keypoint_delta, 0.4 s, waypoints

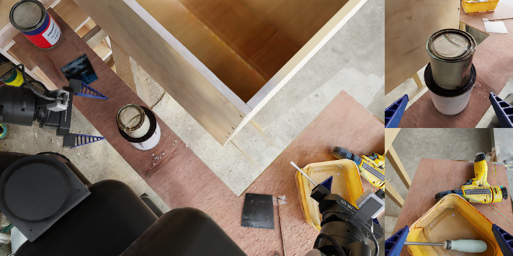R 386 798 12, 48 60 64, 80 -1 -60, 103. L -228 789 197, 89 46 -2, -2 0 -100, 103. Camera 985, 0 98 21, 100 0 0

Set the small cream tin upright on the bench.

L556510495500499500502499499
